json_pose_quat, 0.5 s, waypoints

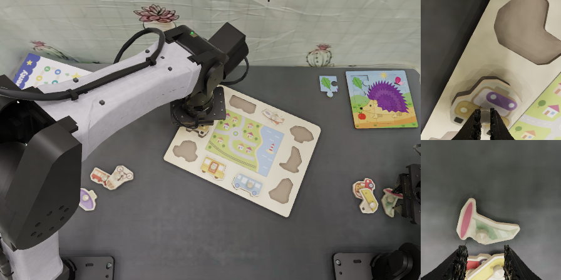R 133 -347 40, 0 -1 -100, -99 13 0, 31. L 306 47 33, 1 0 -100, 7 -100 1, 10. Camera 82 33 627, 29 -2 -96, -1 -100 1
{"right": {"position": [0.133, -0.347, 0.040], "rotation": [0.001, 0.660, -0.751, 0.003], "gripper": 0.031}, "left": {"position": [0.306, 0.047, 0.033], "rotation": [0.003, 0.999, 0.034, 0.005], "gripper": 0.010}}

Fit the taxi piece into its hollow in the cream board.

{"right": {"position": [0.137, -0.349, 0.025], "rotation": [0.004, 0.658, -0.753, 0.002], "gripper": 0.032}, "left": {"position": [0.303, 0.049, 0.022], "rotation": [-0.008, 1.000, 0.029, -0.009], "gripper": 0.000}}
